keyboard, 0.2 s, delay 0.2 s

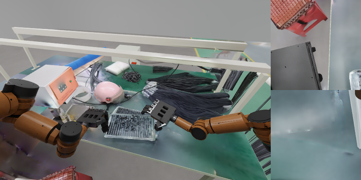R 128 712 524, -2 99 14, 25 15 -96, 111, tips -85 -57 160, -147 -175 145, -124 -197 143, -38 -91 42, -19 -109 35. L -214 714 466, 24 95 -19, -46 29 84, 72, tips -94 70 152, -117 142 152, -94 163 152, -37 90 43, -19 109 35. Base. Head 0 39. Camera 787, 0 63 78, 100 0 0

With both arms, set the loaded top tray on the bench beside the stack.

R> a4 r3 w1 x1 thumb 1 1 1 L> r3 s1 x1
